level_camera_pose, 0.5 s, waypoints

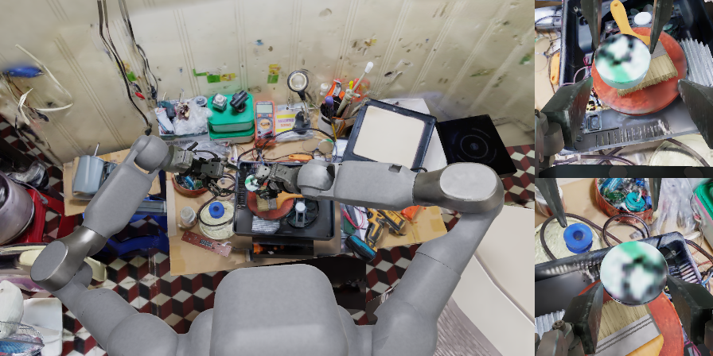R -20 1102 500, -52 79 32, 24 -22 94, 52. L -81 1083 497, 77 63 1, -17 23 -96, 67. Camera 1322, 1 90 43, 100 -1 0
R495775375448579532524478594052 L480771374577563501483523404067

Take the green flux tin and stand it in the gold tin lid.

R494775373447579530519477595040 L481770375577564499480523405068
